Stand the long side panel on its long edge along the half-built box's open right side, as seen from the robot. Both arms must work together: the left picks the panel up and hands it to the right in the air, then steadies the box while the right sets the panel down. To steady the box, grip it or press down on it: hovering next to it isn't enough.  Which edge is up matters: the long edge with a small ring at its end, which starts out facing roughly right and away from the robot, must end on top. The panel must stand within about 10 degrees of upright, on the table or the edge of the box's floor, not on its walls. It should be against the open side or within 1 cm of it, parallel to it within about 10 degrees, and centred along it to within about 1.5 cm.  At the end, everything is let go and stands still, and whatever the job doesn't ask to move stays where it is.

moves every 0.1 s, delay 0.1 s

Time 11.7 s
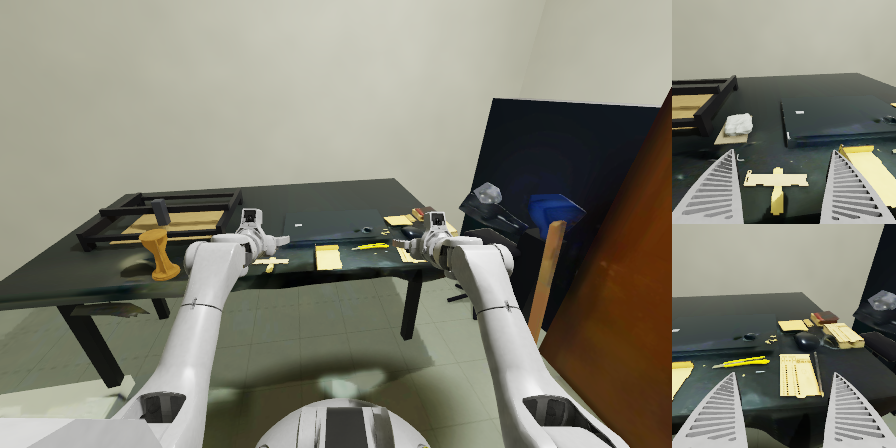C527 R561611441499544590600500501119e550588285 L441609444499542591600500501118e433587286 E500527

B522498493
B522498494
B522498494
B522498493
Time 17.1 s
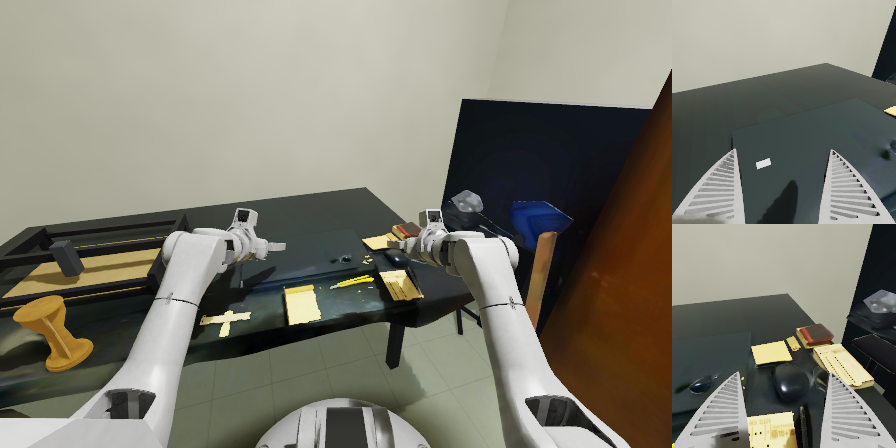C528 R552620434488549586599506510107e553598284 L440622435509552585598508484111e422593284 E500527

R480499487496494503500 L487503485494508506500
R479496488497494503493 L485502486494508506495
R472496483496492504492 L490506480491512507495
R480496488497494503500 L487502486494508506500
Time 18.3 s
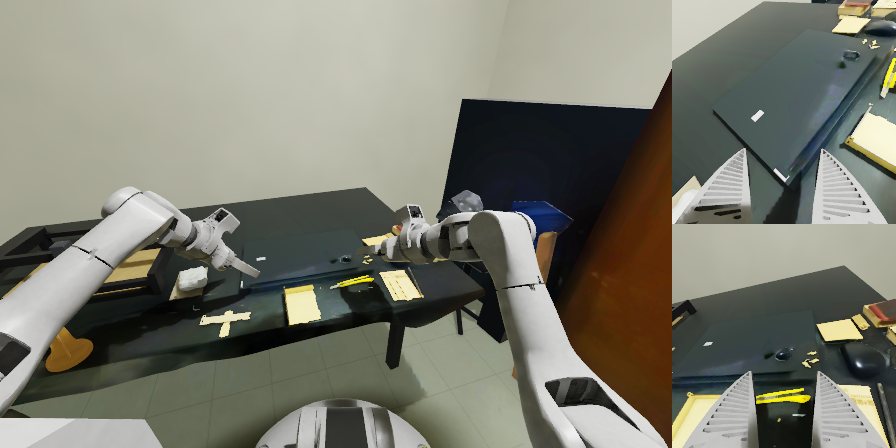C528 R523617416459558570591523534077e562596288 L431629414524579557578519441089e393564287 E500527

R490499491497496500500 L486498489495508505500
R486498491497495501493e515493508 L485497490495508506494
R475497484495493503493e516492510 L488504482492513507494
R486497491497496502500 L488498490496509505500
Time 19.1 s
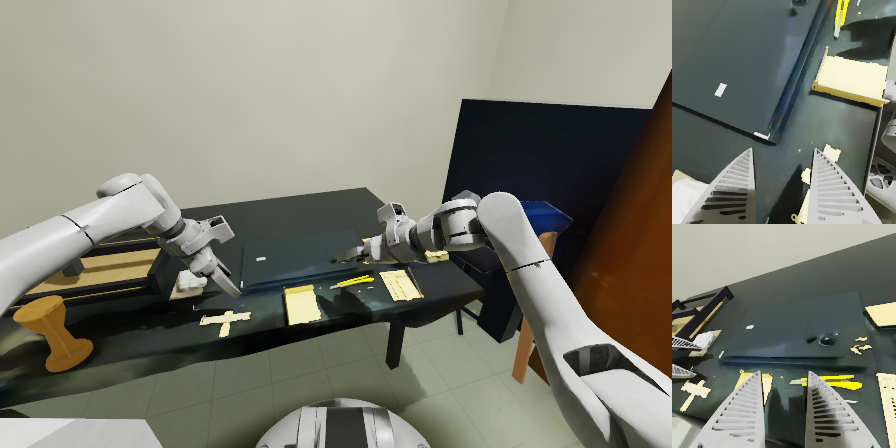C528 R507615406444562556583533545057e571591295 L424634400524592532555515418075e388546292 E500527

R474497484495493503493e509491510 L486498485494512507495
R486497492497495502500 L490495491496509505500
R485496492497495502493 L491497491495509505495
R474496484496493503493 L488504482492512507495e504480511
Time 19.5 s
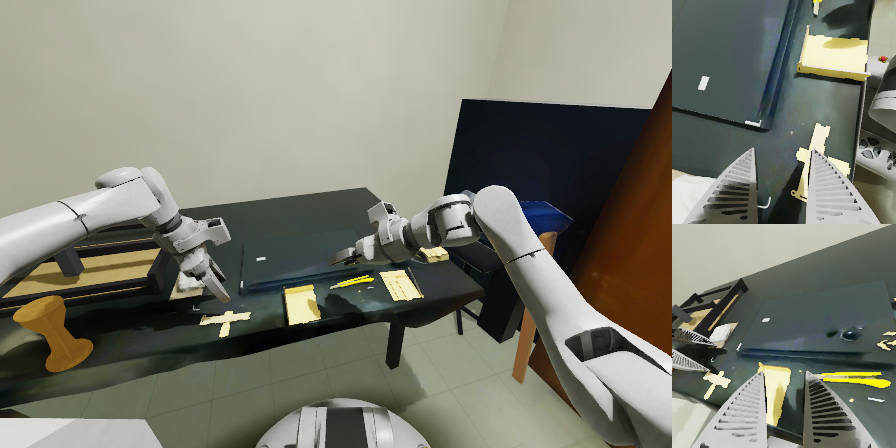C528 R499614401438562548578539550047e574589297 L419635394520596521542511410068e389539294 E500527

R478497487497494503500e508493506 L493500489495509504500e502480508
R479496487496494503493e512491507 L491494493496508504495
R481496489496495503493 L489500487494511506495
R485495492498496502500 L494502489495509505500
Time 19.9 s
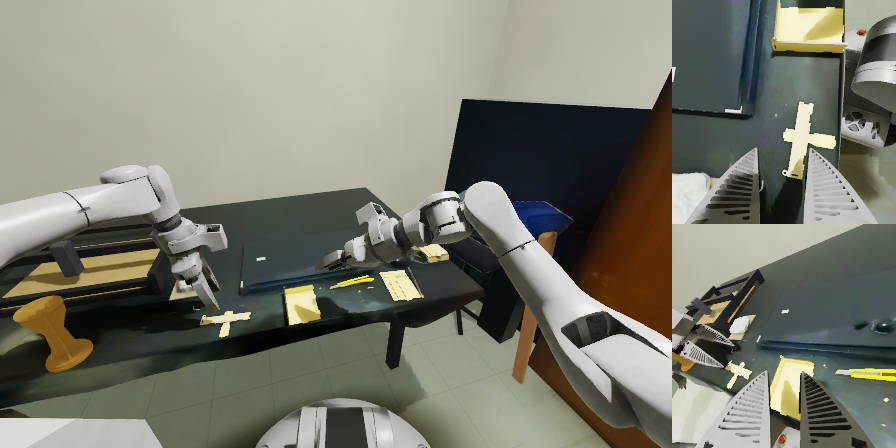C528 R489613394431562538571545554035e576586300 L415639387514599508528504404059e390534298 E500527

R483496491498495502495e508492506 L497499497498506503500
R481497489497495503494e511490507 L498505495497505502500
R488495495498497502500 L499509493497505502500
R493496497499498501500 L500504498498504501500
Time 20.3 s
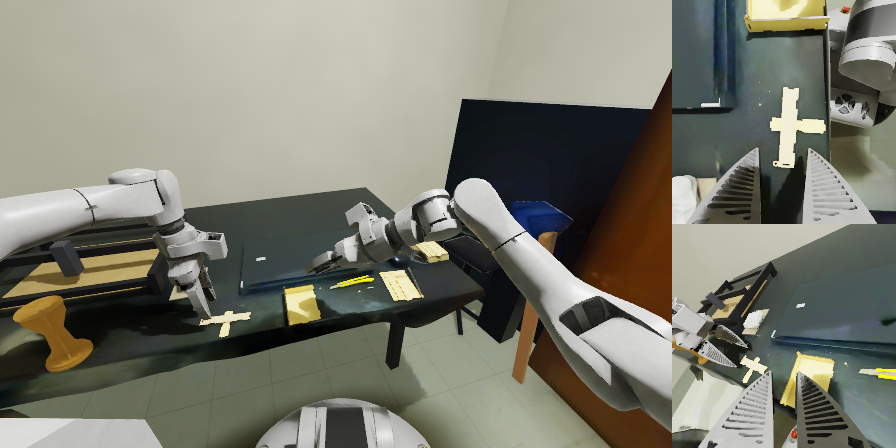C528 R483613390428561532566549557029e577583302 L414641384510599503520501402059e392530301 E500527

R496498497 L500506498e504491506
R497500497e517492502 L501507500e504491505
R498500498e521490502 L501502505
R505496506 L501503504501501501500
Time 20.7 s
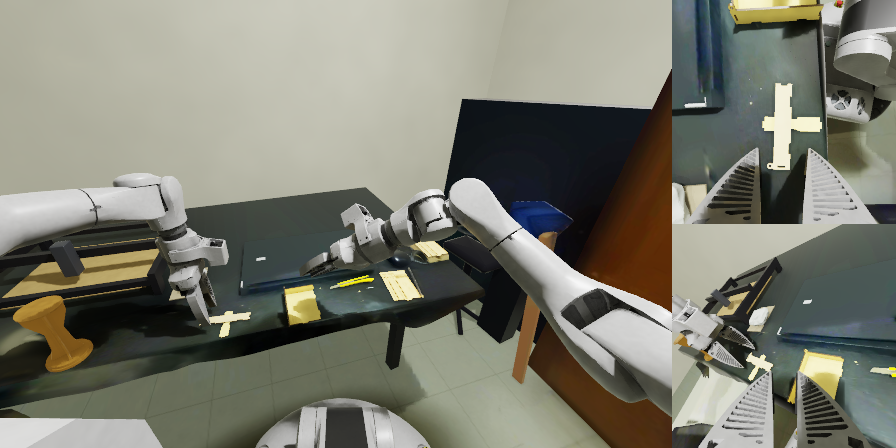C528 R481613389427562529565550557029e580582303 L414644384510599502519500402059e393529302 E500527

R502496503 L501507500
R499499498 L501508500
R498499498e514492502 L500508499e504492505
R498499498e516490502 L500506499e505489506
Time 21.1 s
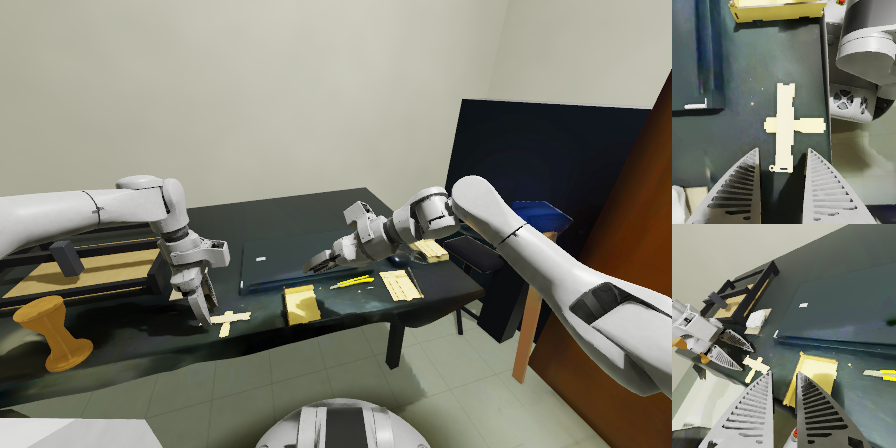C528 R481613388427561529565550557029e583580304 L414648381509600500518498402059e394528303 E500527

R503496505 L501493508
R501496503 L502494507
R499499499 L502500502
hold
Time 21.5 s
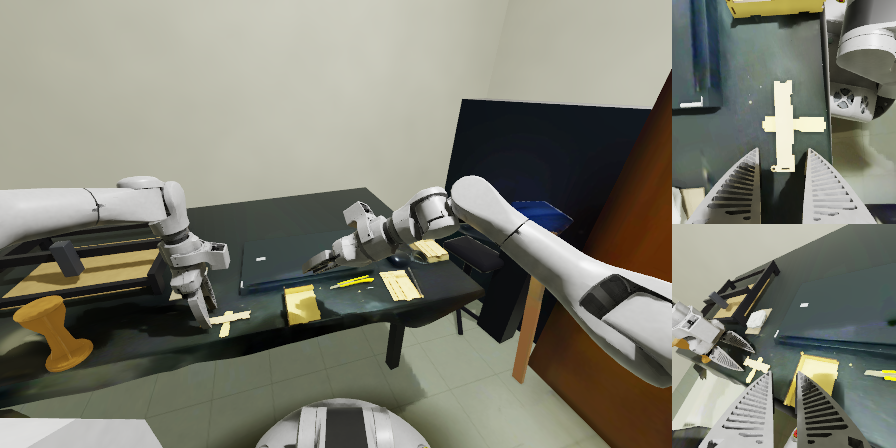C528 R482612390427561530565549557029e586578304 L413646383509600501518500402059e394526304 E500527

R499499498
R499500498
hold
hold
hold
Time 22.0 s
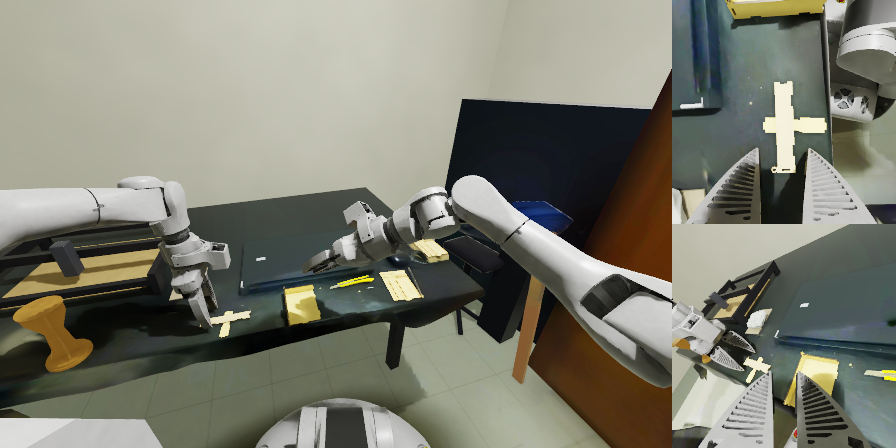C528 R482612390427561530565550557029e586578304 L414647384509600502518500402059e395526304 E500527

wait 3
L501506500500498500500
L502512500500495500500
L500509499499495500495
Re504497501 L499503499499498500495
Re504497501 L500500500500499500490
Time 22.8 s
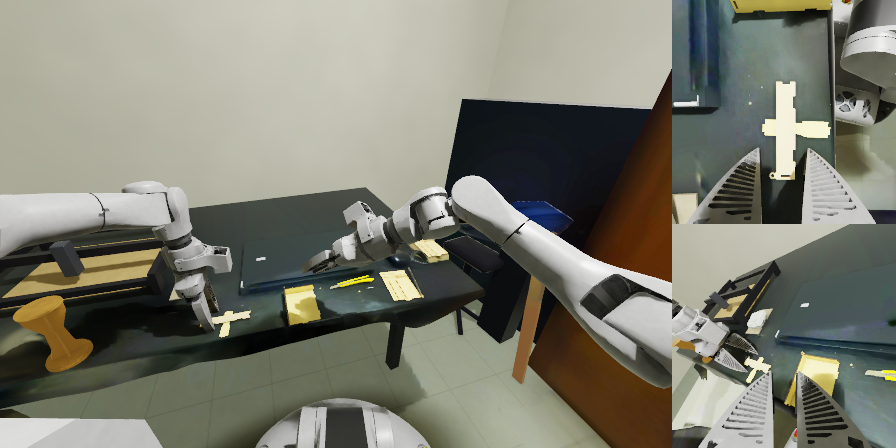C528 R481613389427561530565550557029e586578304 L414650384509600502522500402054e395528305 E500527

R501496503 L500500499500500500490
R500496502 L500500499500500500490
R500497501 L499500500500500500490
R500498501 L499500500500500500490
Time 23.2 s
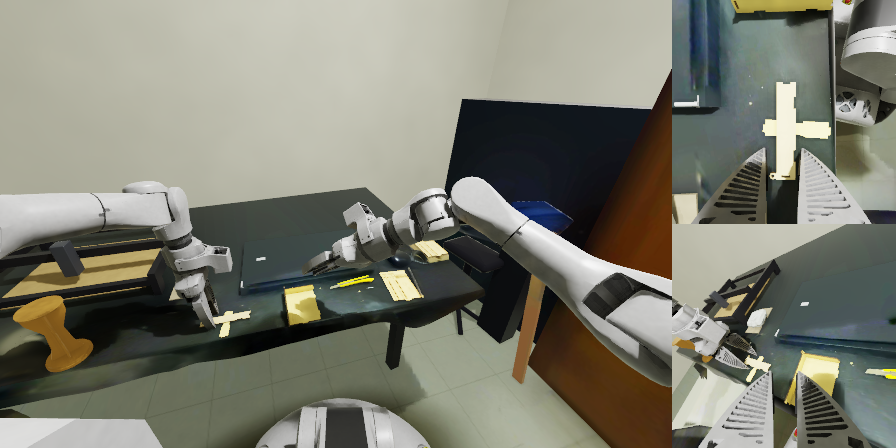C528 R482613389427561530565550557029e587577304 L415650384509600502522500402037e395528305 E500527

R500498502 L499500500500500500490
R500498502 L500500499500499500490
R500498501 L500499499500499500490
R501498502 L499499500500500500490
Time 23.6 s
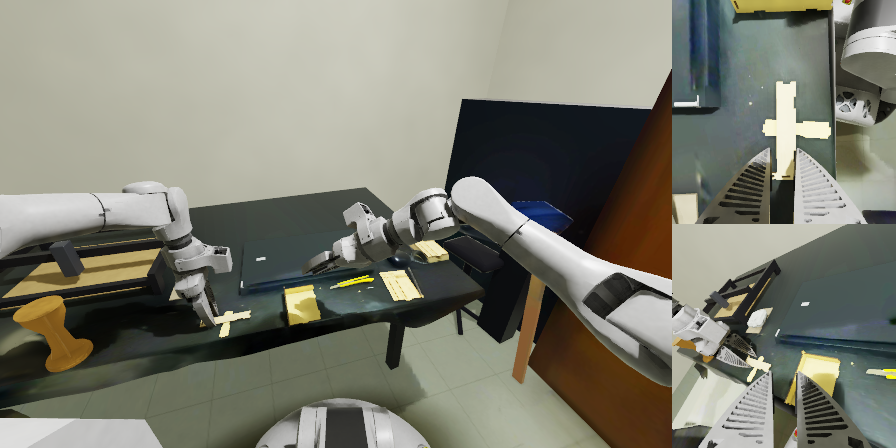C528 R481613389427561530565550557029e587577304 L415650384509600502522500402030e395528305 E500527

R500498502 L499500500500500500495
R500498501 L499500500500500500495
R493504503 L499494500500500500495
R486508505 L499488500500500500505
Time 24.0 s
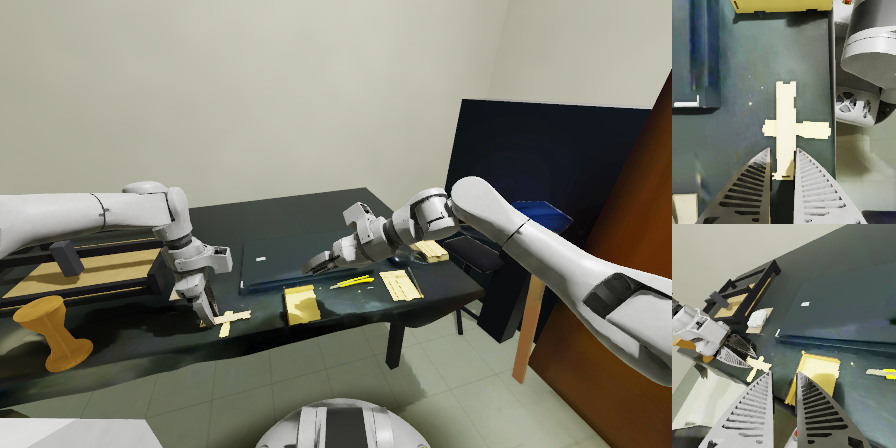C528 R481613389427561530565550557029e586578305 L415649384509600502522500402030e395527305 E500527

R477514508 L503481501502502500500e496484495
R472516510 L505478503504504499500e492482491
R481509506 L510477510509507497500
R493499504 L515482510512510496500
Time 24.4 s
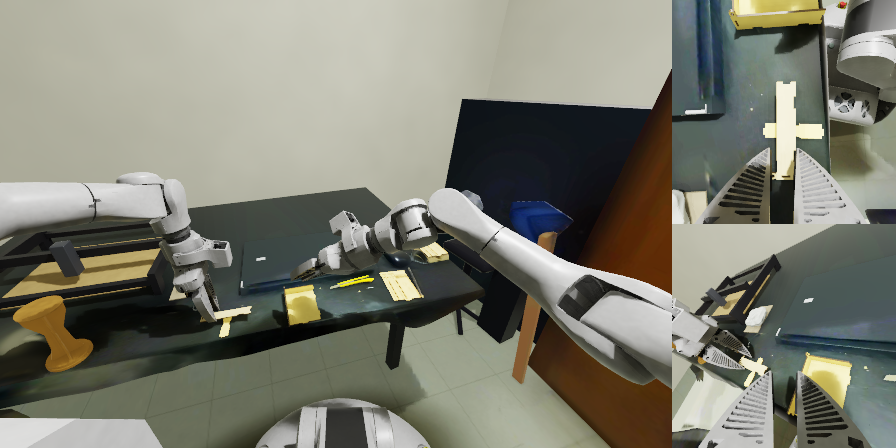C528 R472619391427561529565550557029e581579305 L417643385511599507516505401030e392523301 E500527

R500497504 L518488507513512496500
R501498503 L518490508514513496500
R501498503 L518492507515513495500
R501499503 L519492507515513495500
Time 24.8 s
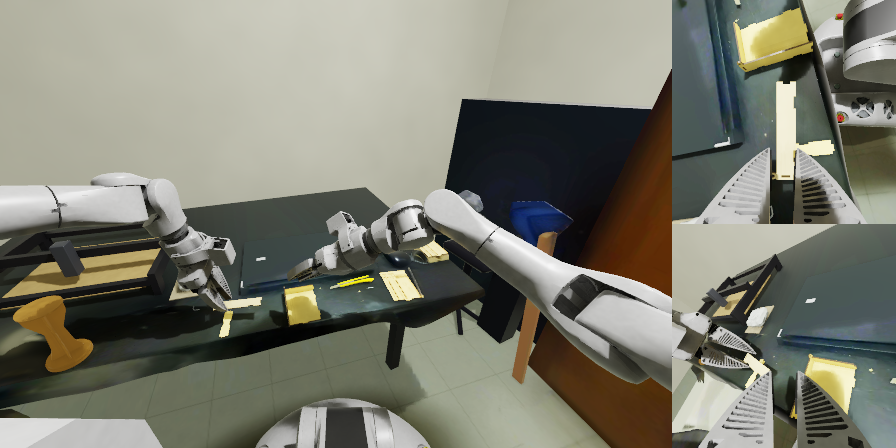C528 R472619391427561530565550557029e580579306 L426638389521595524499524403030e386522293 E500527

R501499503e504496502 L519493506514513495500
R501498503e504496502 L519493507514514496500
R502496504 L519493507514514496500
R501496503 L520493506514514495500
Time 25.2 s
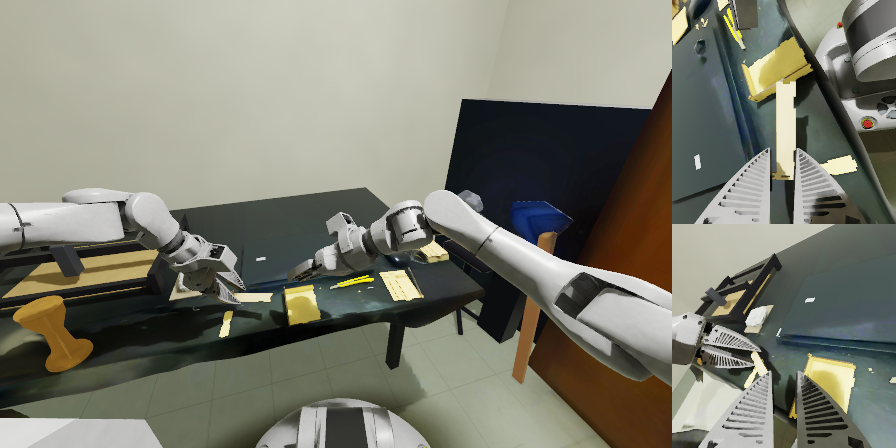C528 R472620391427561530565550557029e581578306 L435634394533587538483544412030e382524286 E500527

R500497502 L520493506514513495500
R500497502 L519494506514513496500
R500497502 L519494506514513496500
R500497501 L519495505514514495500
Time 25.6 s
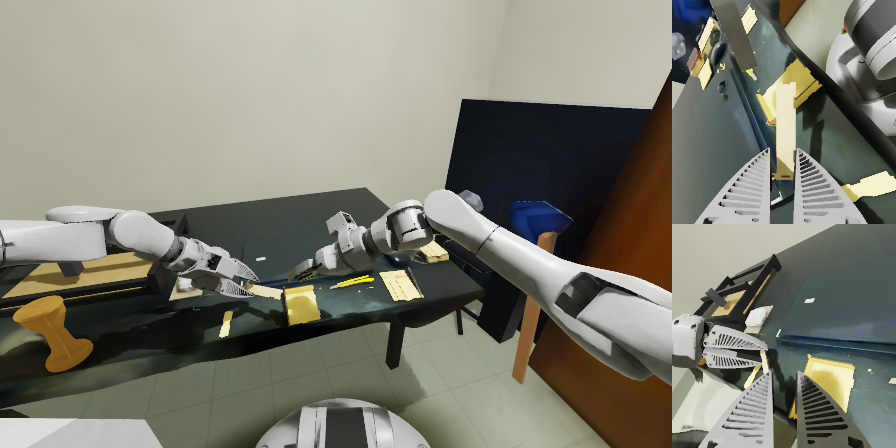C528 R472619392427561530565550557029e581578306 L444630397546575547471563428030e382526284 E500527

R500498501 L519495505513514495500
L520496505513513496500
L513498503508508498500
L511498502506507498500
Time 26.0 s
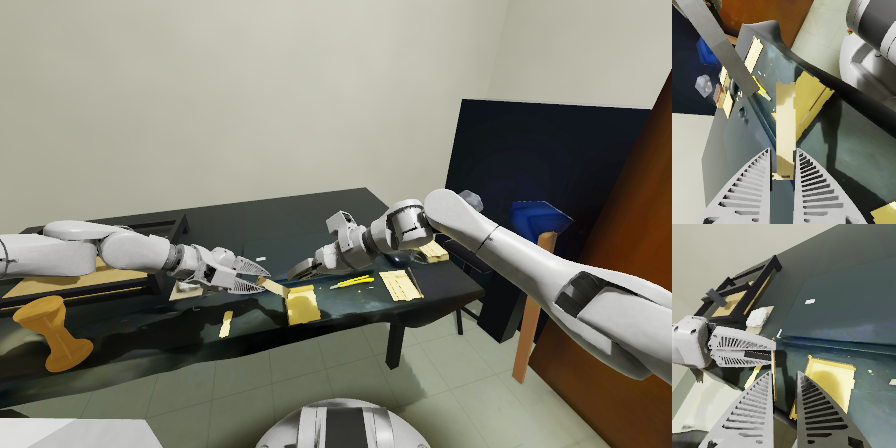C528 R472619392427561530565550557029e581578306 L451628400558564550465576445030e383529287 E500527

L512496504508508498500
L512497503508508497500
L509498502505505498500
L507499502504504499500
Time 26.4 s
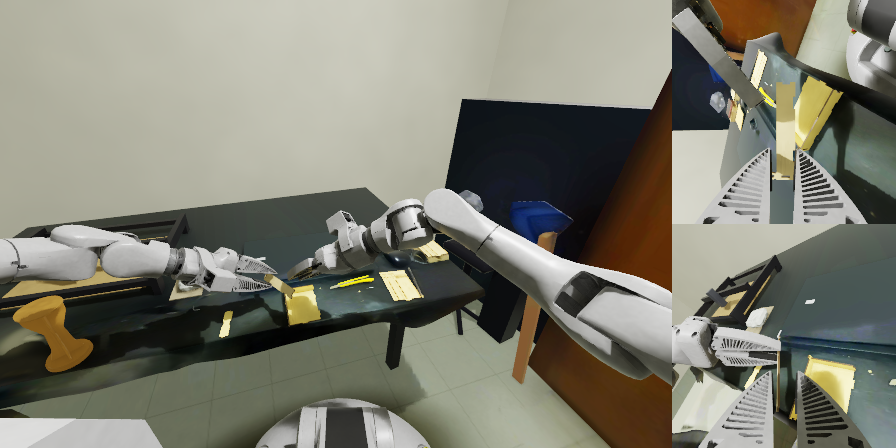C528 R472619392427561530565550557029e581578306 L456626401565557551463582456030e384531290 E500527

L507498502505504499500
L506499502504504499500
L506499502504504499500
L507498503504505499500
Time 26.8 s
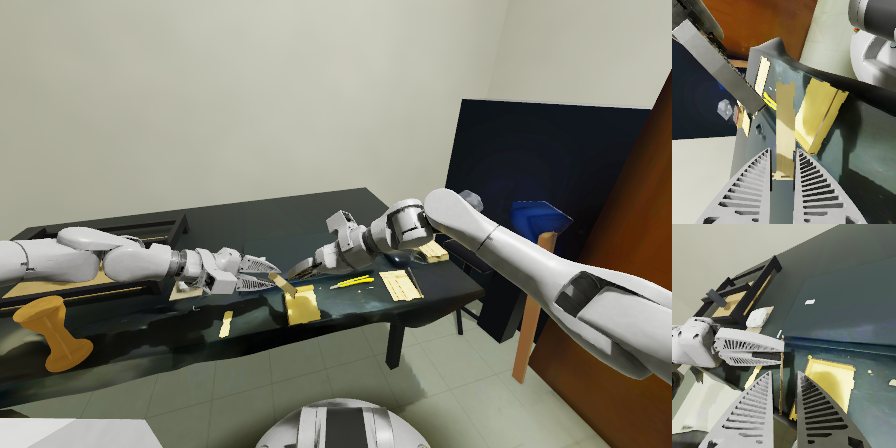C528 R472619392427561530565550557029e581578306 L458625402569552551462585463030e386532292 E500527

L506499501503504499500
L503500500
hold
hold
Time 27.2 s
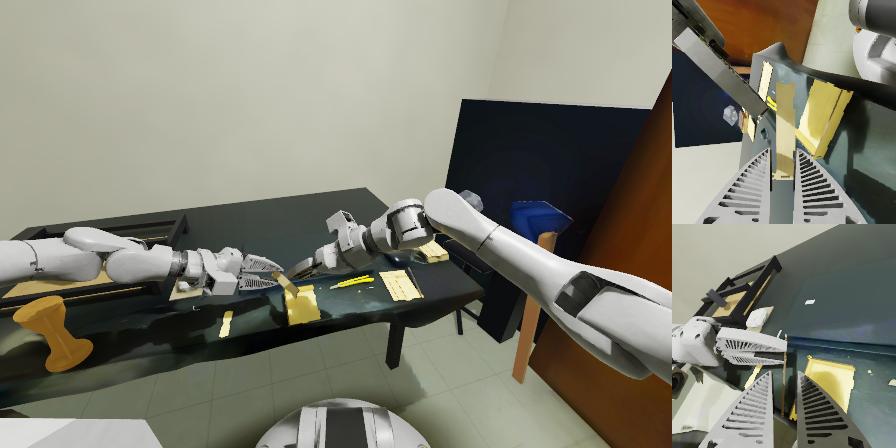C528 R472619392427561530565550557029e580578306 L460624402571550549462586467030e387533294 E500527

hold
R495503502499501500500
R491507503
R484510505498502499500
R481514506498503498500
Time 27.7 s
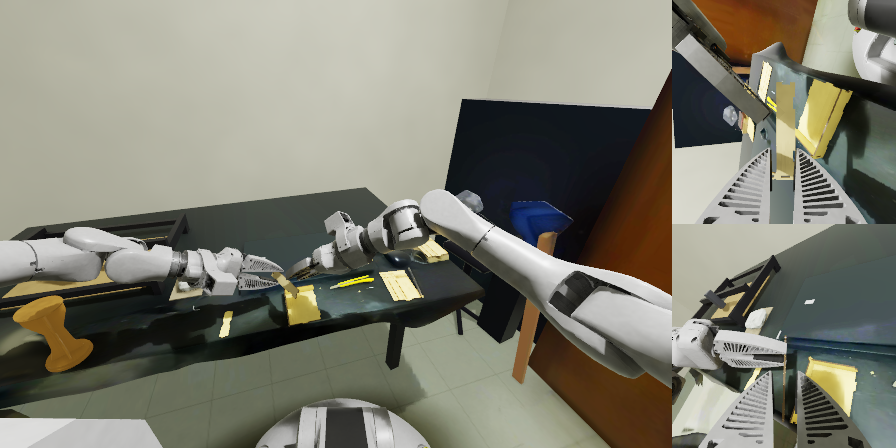C528 R469621393428562530566550555029e578578307 L460624402571550549462586467030e387533294 E500527

R482512506
R485510504
R491507503500500499495
R494504501500500499495
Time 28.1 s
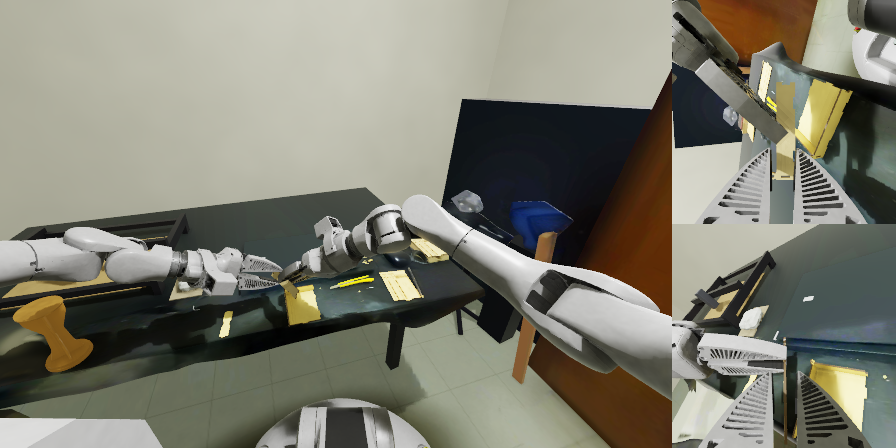C528 R463625395429563531568551553027e572579308 L460624402571550549462586467030e387533294 E500527

R497503501500500500490
R500503501501500500490
R500502500501500499490
R499502498500500499493
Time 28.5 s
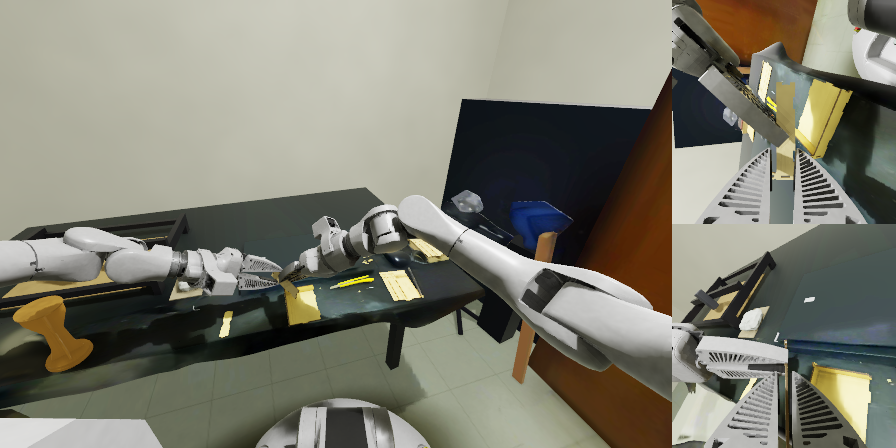C528 R463624396429563532568550553012e571578308 L460624402571550549462586467030e387533294 E500527

R499503498500500499494
R499503497500499500495
R498502496
R498502497
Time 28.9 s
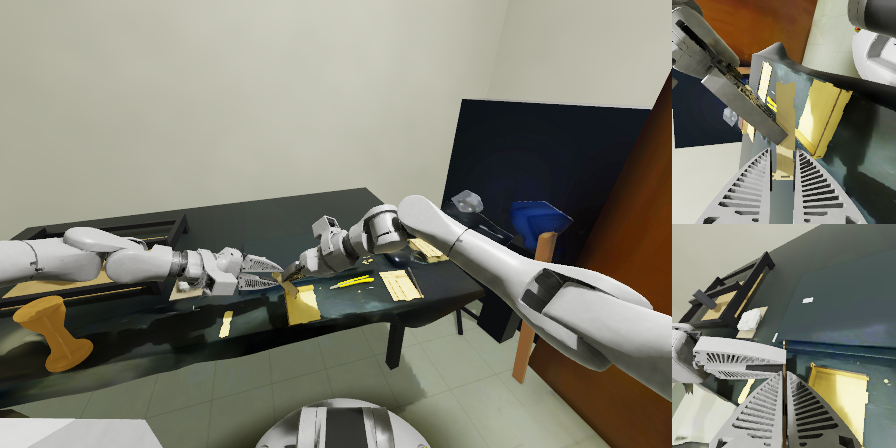C528 R463625396429563532568550553002e571578308 L460624402571550549462586467030e387533294 E500527

R498502497
R498502497
R498502497500500500505 L499500501500500500522
R498502497 L499499500500500500522
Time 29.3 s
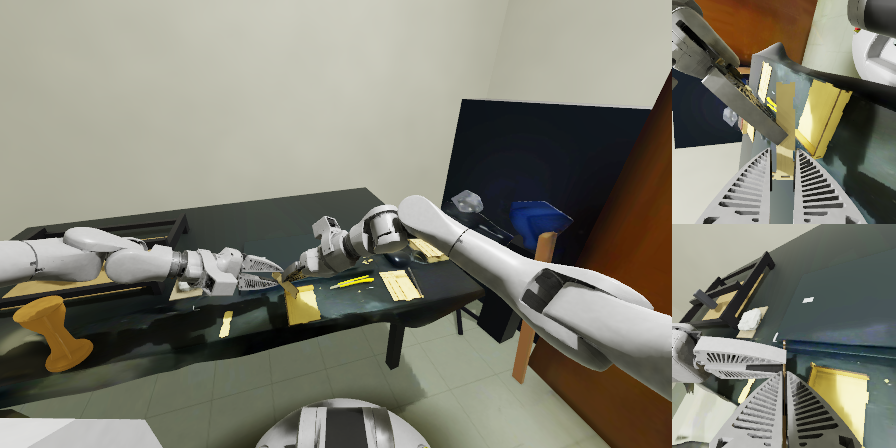C528 R463625396429563532568550553002e571578308 L459625402571550549462586467035e387533293 E500527

R499502497 L496496497500500500515
R499502498 L492494493
R500503498 L489493492499501504500
R501503498 L489494491498502507500
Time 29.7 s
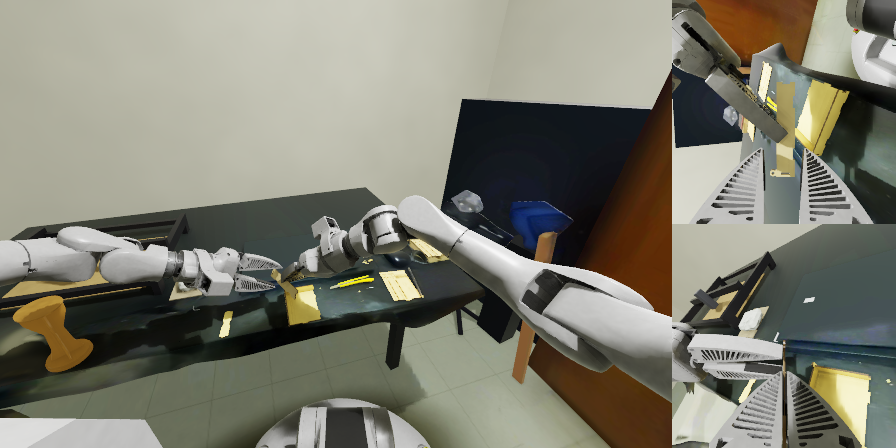C528 R463625396429563532568550554002e572579308 L457624400570552549460585466049e386531292 E500527

R504505499501502497500 L494497495497504511496
R508506500502504495500 L498501498495505514500
R512508501504507493500 L505502500494506517495
R517511502505509490500 L508503501494506518500
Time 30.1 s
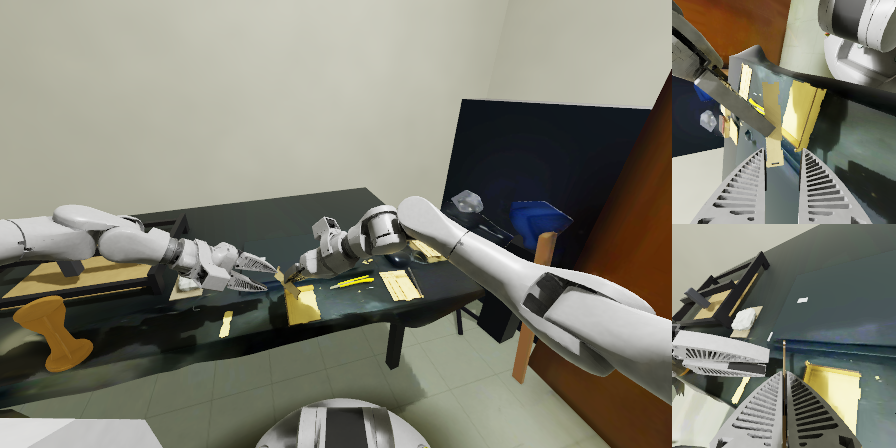C528 R467626397436566539575543551002e572581306 L455626398561568540442573464044e387527294 E500527

R519513501506509489500 L508504503495506518495
R520512502507510489500 L508505503495507518500
R520513502507511488500 L508505503494507518494
R520515501506511488500 L507505503494506518500
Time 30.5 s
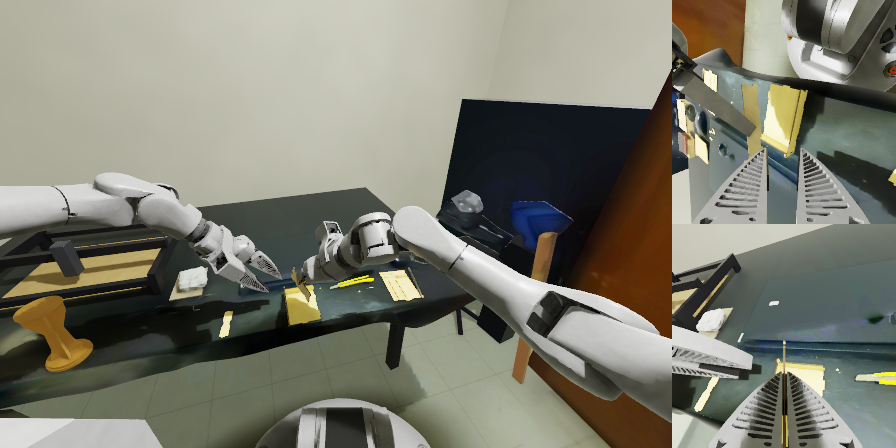C528 R476631400455571554588524542002e571585302 L457629398544585529422552464037e393523302 E500527

R519514501506510488500 L508504503494506518495
R519513502507510488500 L508505503494506518500
R517511501506509489500e455527467 L508505504495507518495
R515511500505509491500e426532450 L508506502494507518500
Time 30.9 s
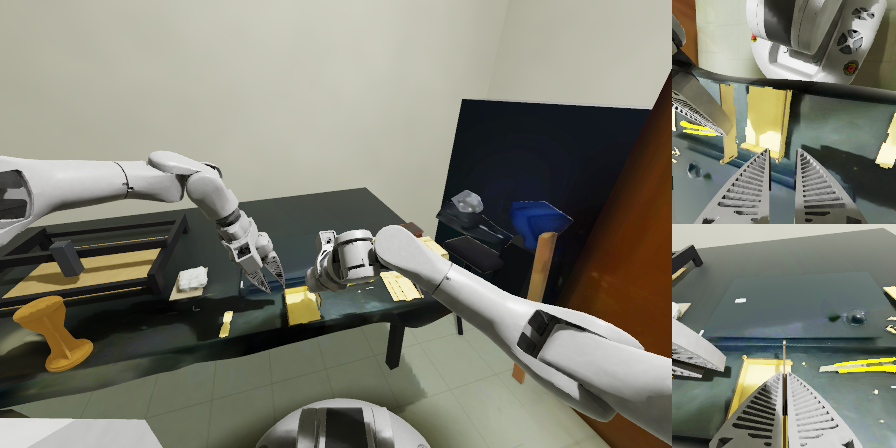C528 R487631406477569569596504528002e564590296 L458633399522596518409527467031e405520313 E500527

R498523482499503495500 L507503501496504511500
R484518479497498500500 L509504501497504510500
R496504495 L505509500496504512500
R499502498e488502492 L507506500497504509500
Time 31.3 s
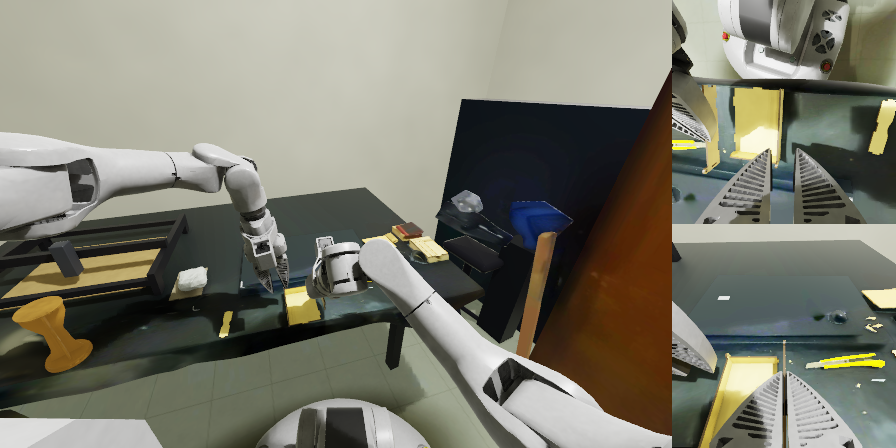C528 R487637402482570569597500525002e550596286 L459636400506599511405509471029e418519321 E500527

Re486502492 L507506500498503505495
R495503494 L504507499498502503495
R497502497 L503508498498501503500e519497505
L503508498499501503500e518496505
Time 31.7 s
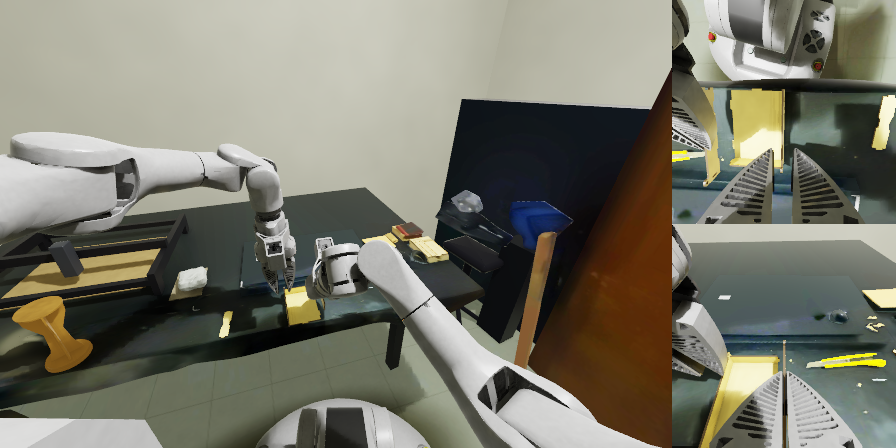C528 R487637402482570569597500525002e547597284 L460640399500600508403502474024e428520324 E500527

Re490500495 L507502504500501502500
Re488500494 L506502504
R496502495 L504504501499501502500
R497501496 L502504498
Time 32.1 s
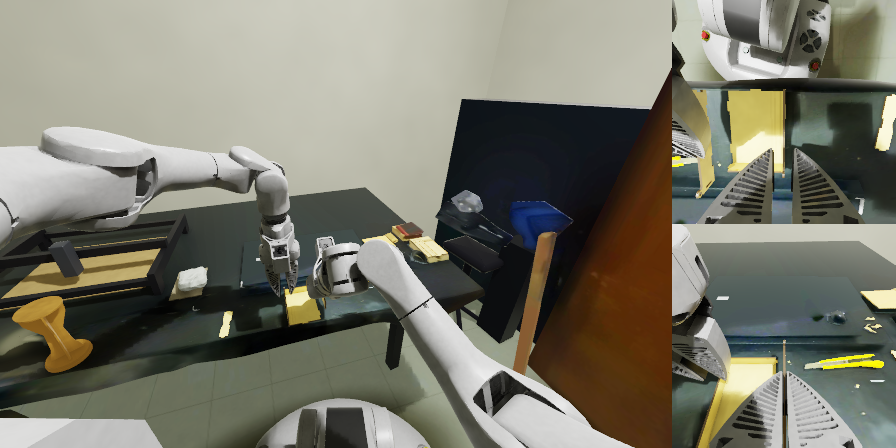C528 R487637402482570569597500525002e545597283 L463640400498600508403500475024e433519326 E500527

L501502498
L498501498
L498500498
L498500498
L498500498
L498500498
L498500498
L498501498
L498501498
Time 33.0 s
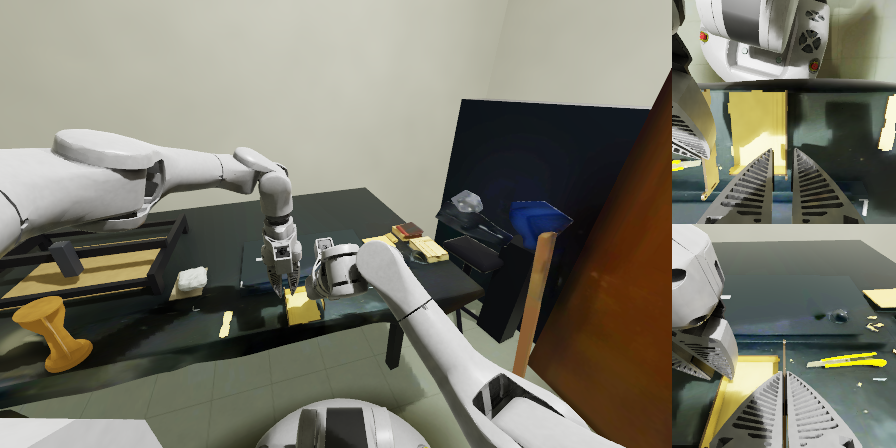C528 R487637402482570569597500526002e544597283 L463641400498600508403500475024e435520326 E500527

L498500499
L498500499
L498500498
L499500498
L498500499
L498500499
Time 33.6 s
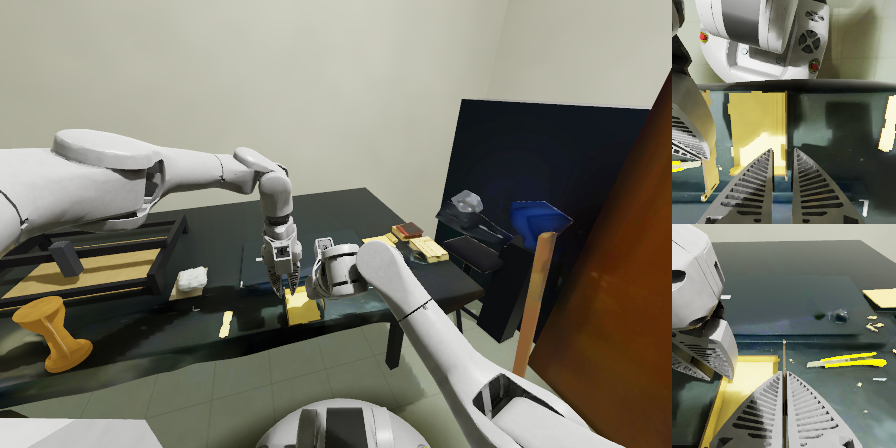C528 R487637402482570569597500526002e544597283 L463641400498600508403500475024e435520326 E500527

L498500499
L499500498
L499500498
L499500499
L498500499
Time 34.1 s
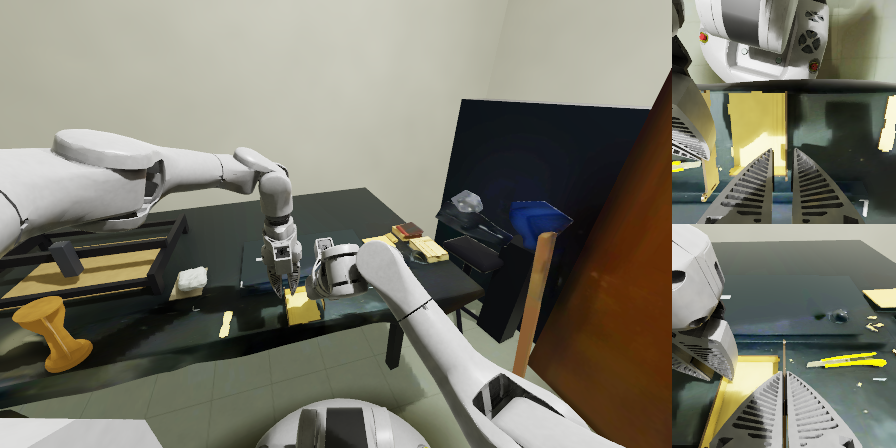C528 R487637402482570569597500526002e544597283 L463641400498600508403500476024e435520326 E500527

L498500499
L498500499
L498500499
R500500500 L498506499
R499501501 L498510499
L499511499500499500500
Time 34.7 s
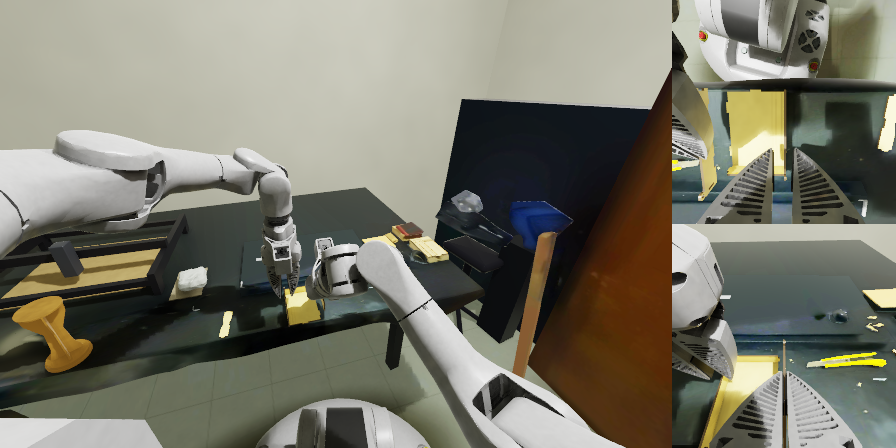C528 R487637402482570569597500525002e544597283 L463642400497600508403499475024e435521326 E500527

L499508499
Re494501495 L499507500
Re493501494 L498507500
R498501497 L498508500
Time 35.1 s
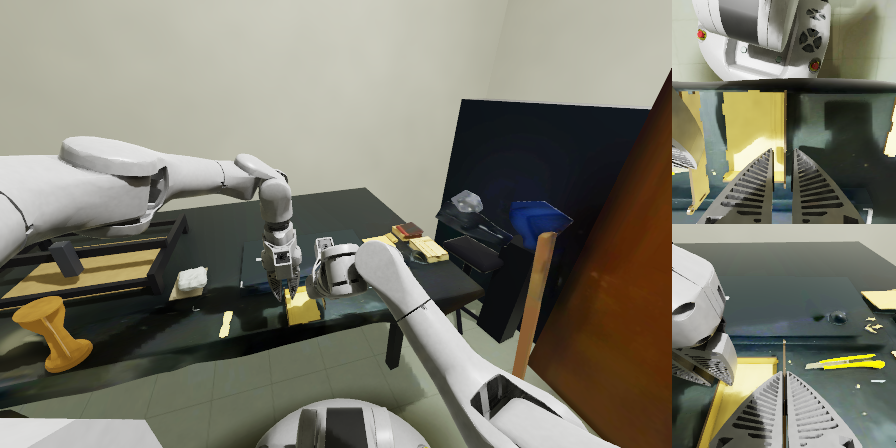C528 R487637402482570569597500525002e543597282 L463645400498600508403500475024e436522326 E500527

R498500498 L499508500
L499506500e507499501
L499503499500500500495e505498501
L502497503501500500495
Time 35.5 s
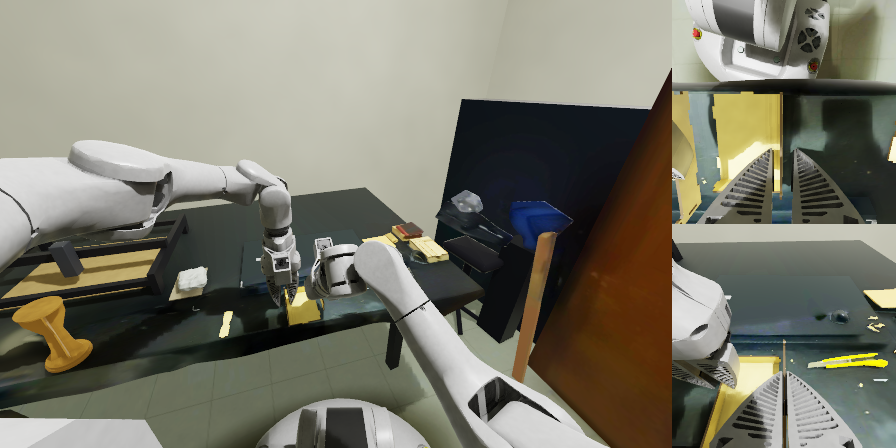C528 R487637402482570569597500526002e542597282 L462648400497600507403499475022e437523327 E500527

L502497502500499500490
L500499500500499500491
L499500500500500500493
L498500499500500500495
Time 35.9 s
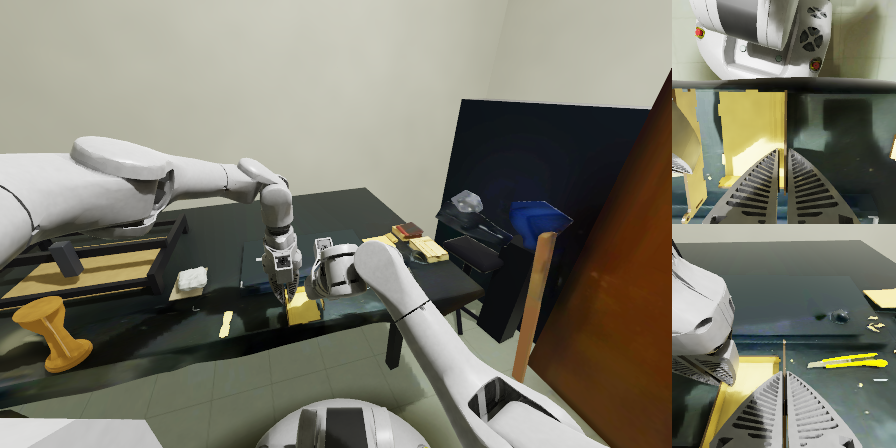C528 R487637402482570569597500526002e542597282 L463648400498600508403500474007e438523327 E500527

L498500500500500500495
hold
hold
hold
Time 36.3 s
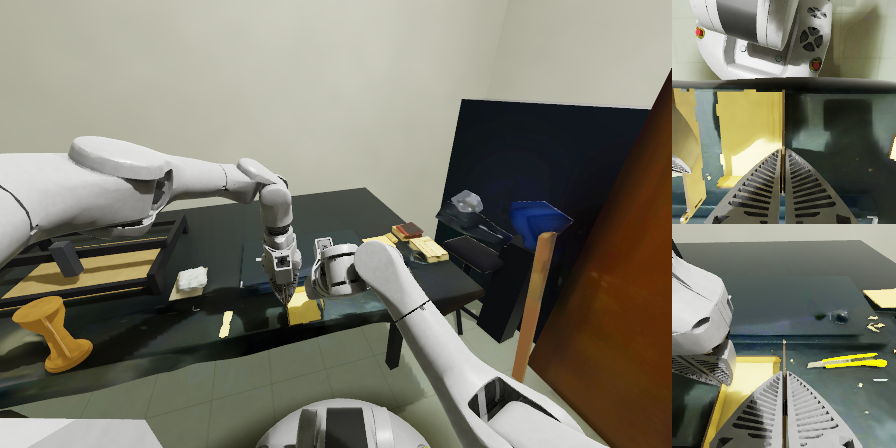C528 R487637402482570569597500526002e542597282 L463648400498600508403500474002e438523327 E500527

L499500500500500500505
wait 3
R500507500
R500513500
R500513500
R500511500
R500509500
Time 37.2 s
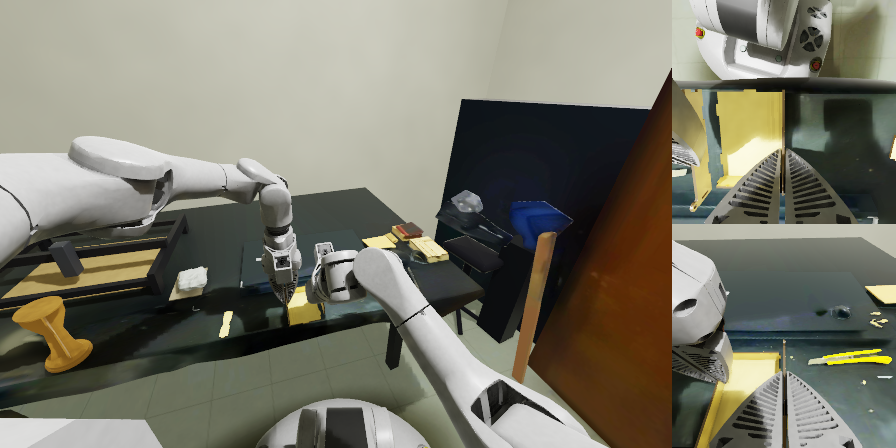C528 R487641402482570569597500525002e543597281 L463648400498600508403500474002e438523327 E500527

R499509499e498503493
R499508499e496502493
R497508498
R498508499
